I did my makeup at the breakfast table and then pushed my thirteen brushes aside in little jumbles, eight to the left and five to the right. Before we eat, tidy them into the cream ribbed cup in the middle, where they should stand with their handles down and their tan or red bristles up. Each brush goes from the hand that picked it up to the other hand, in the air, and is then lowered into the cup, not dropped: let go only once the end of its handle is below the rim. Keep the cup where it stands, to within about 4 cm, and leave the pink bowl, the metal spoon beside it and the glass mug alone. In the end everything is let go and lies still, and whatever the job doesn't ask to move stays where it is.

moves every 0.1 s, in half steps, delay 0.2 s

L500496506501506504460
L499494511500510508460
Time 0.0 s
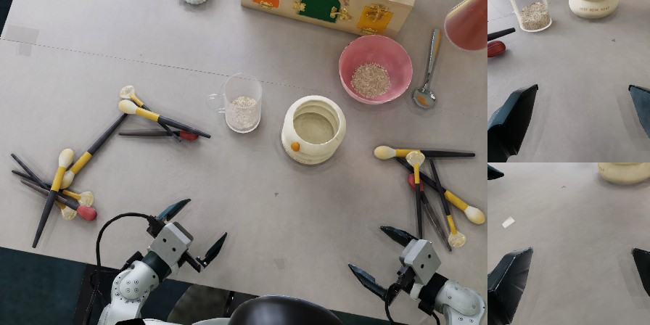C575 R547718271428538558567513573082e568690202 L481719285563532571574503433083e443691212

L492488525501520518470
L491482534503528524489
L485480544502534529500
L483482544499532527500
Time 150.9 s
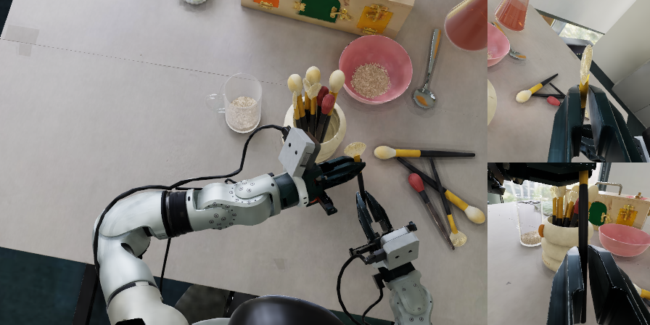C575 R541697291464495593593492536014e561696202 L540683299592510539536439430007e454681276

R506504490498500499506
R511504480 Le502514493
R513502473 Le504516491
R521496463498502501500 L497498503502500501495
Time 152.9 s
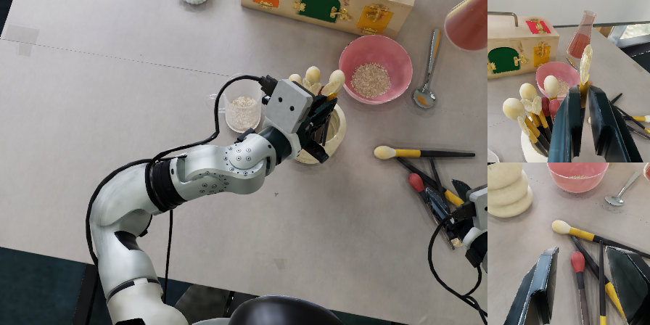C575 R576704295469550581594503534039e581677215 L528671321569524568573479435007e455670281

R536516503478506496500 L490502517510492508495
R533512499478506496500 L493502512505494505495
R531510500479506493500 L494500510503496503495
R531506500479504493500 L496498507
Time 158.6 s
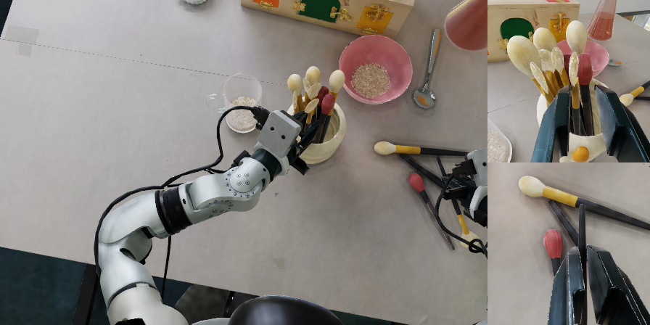C575 R582715301474576559595509529005e580673233 L525694321564523574577487437021e454684274

R502484508
R500488506
R500492506
R499494504
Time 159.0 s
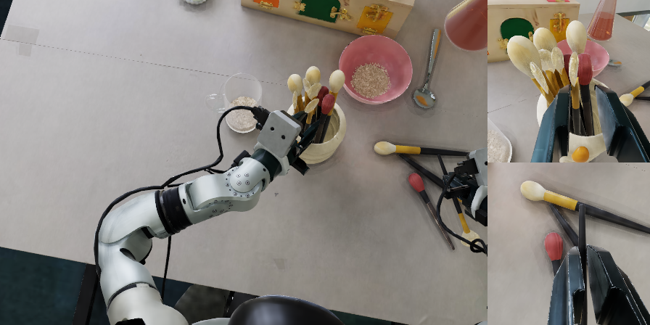C575 R582714301474576560595509529005e580673233 L525694321564523574577487437021e454684274

R501496502
hold
hold
hold
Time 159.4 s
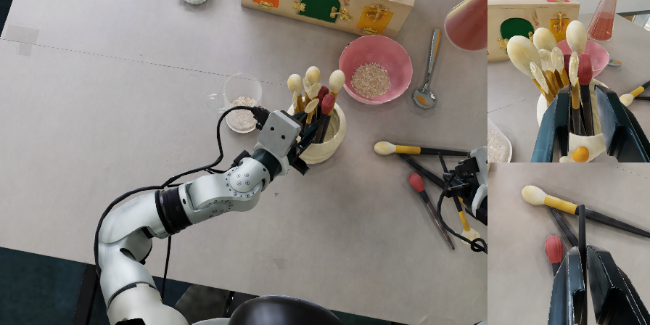C575 R582713301474575561595509529005e580672234 L525694321564523574577487437021e453684274

hold
R487496499497500505496 L494494493
R477494498495500512496 L486490485
R453486496490500525496 L473478468
R434482493487500537496 L465470456502500501500
R423480490486500545496 L472472450514506505500
R422478488484498548496 L483478453525510508500
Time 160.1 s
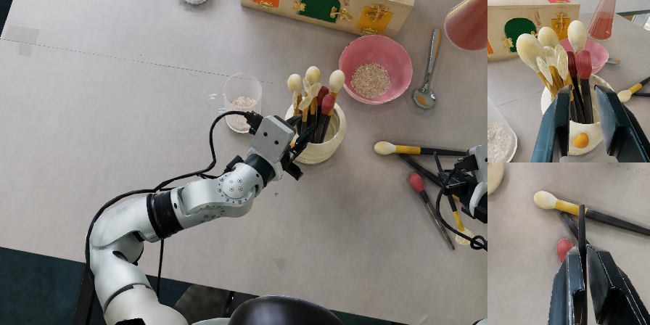C575 R577710301466574558594522528005e580672235 L520691317563523574577489438021e449683272

R426476489484498548496 L493486460536512511514
R429478491484496546496 L496492464543512513514
R435480489484496546496 L499500465545512514508
R435480489484496546496 L499504467548510516500
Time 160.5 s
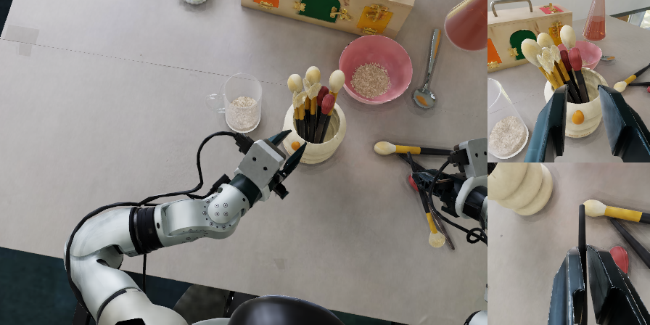C575 R564705300446566552584548526005e579672237 L518689309567514573573504432033e443682268

R437480488484496548496 L499506467548508516500
R435478489484496548496 L499508467548508516500
R437476490484494546496 L499508467547506514500
R437476490484494546496 L499510467547506514500
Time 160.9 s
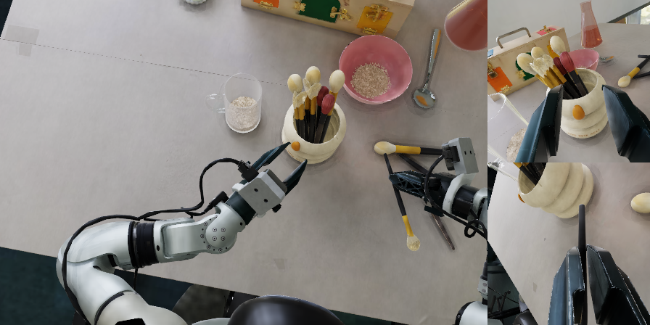C575 R552701298427551545564574521005e577674240 L518691303571500571567532433034e441684265

R438476492482494547496 L499514467548506516500
R436476493482492548496 L501514466546506516500
R436476495482492547496 L503516466546504516500
R437476497482492547496 L504516463546504516500e503518482
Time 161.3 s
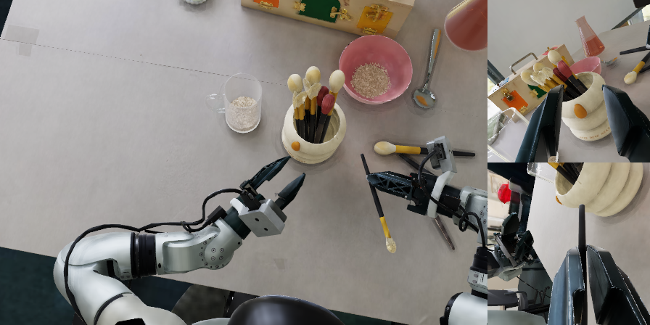C575 R544697298415536539544588516005e574676243 L517693299573488567562553442034e441685263

R435476499482492547496 L506516463546504516500e504518484
R437476503481492545496e479506522 L505514465547504518500
R439480504484492540496e479502520 L509512464547506518500
R445484505484494533496 L510512462545506519500
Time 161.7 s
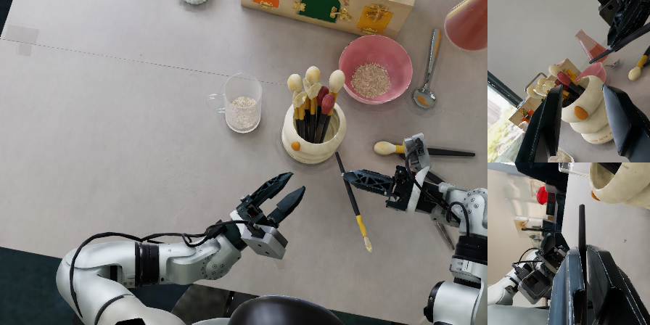C575 R532692298406512533515599507005e570678247 L518695293577477559553574460034e441687261

R461494500489496522496 L515510458545506519500
R479494500494496510496 L516506460545506519500
R491496498 L519502457545508519500
R491500496 L520500459542510517500
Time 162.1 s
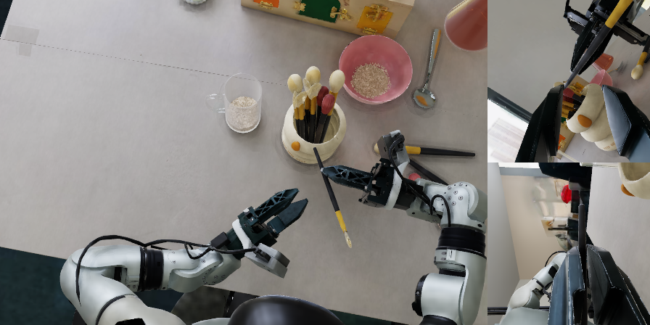C575 R528690299405503532504600502005e567679249 L520696288581472551544587477034e442688261

R490502494 L516502469528508513500
R490502494 L513500473522506511500
R493502496e508490500 L514500475519506509500
R495500497e508488500 L514496475519506507500
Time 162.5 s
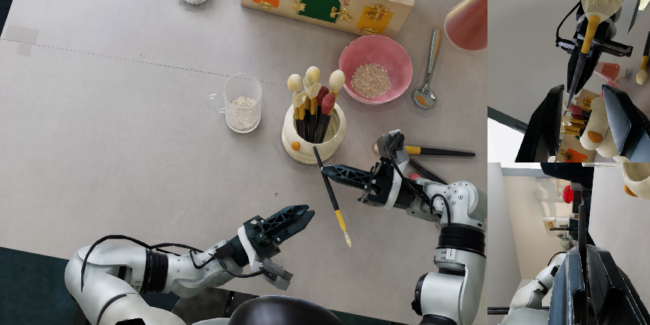C575 R527690299405503531503600501005e567678250 L523696283586470542536593492034e444689262

L514496477516506506500
L513496480514506506500
L513496480512506505500
L511496478512506505500
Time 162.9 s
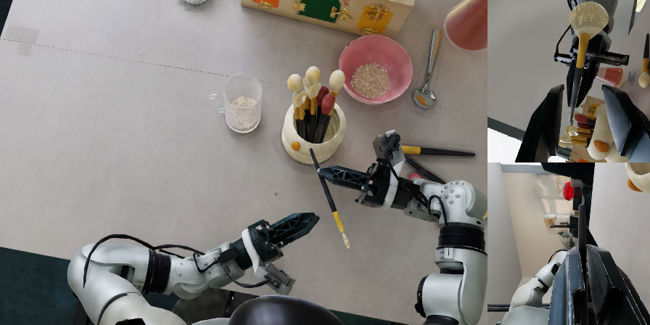C575 R526690299404502529503600501005e568677250 L525695281589470536531595501034e445689263

L508496483509504504500
L505498488504504501500
L504498491
L502500491
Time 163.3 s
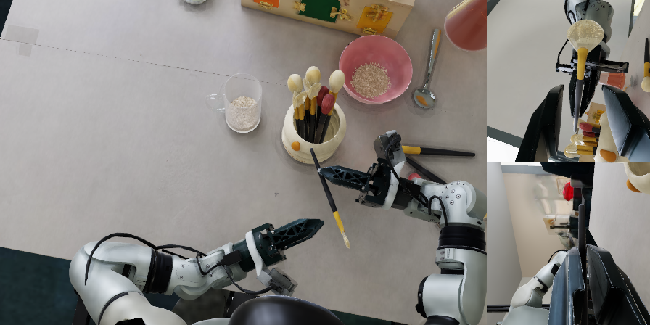C575 R526690299405502530503600501005e568677249 L526695279590471532529596505034e445689263

L502500493
L502500493
L500500494
hold
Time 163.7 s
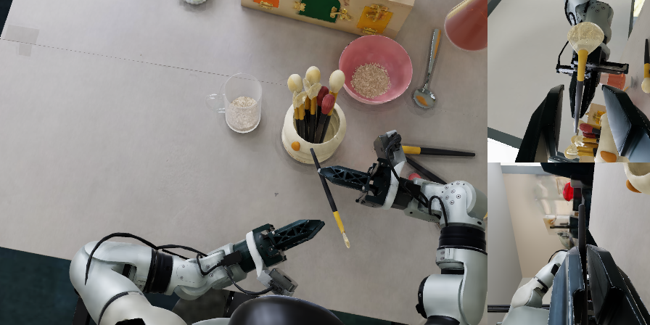C575 R526690299405502530503600501005e568677249 L526695278590471532529596505034e445689263

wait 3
L502500499
L506500500500498500500
L518496503
L529494507501496502500
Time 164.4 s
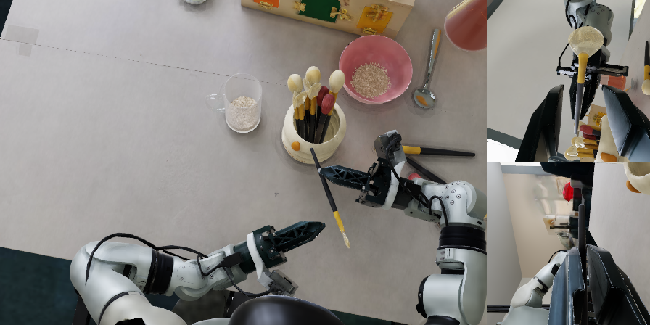C575 R526690299405502530503600501005e568677249 L527694278590470531530595505034e447690264

L532494512
L529494515
L521496515
L516496514
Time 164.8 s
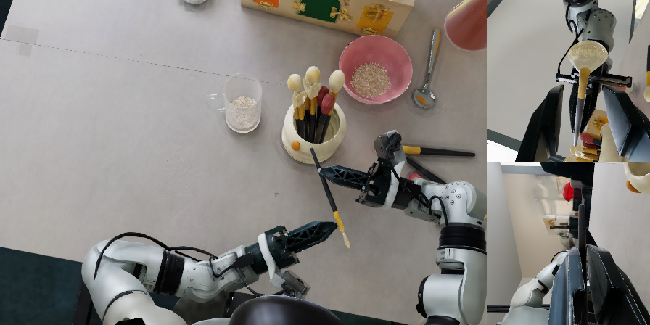C575 R526690299405502530503600501005e568677249 L532693278590470532530595505034e450692264

L511498511
L507500511
L502502508501498502466
L502500506501498502466
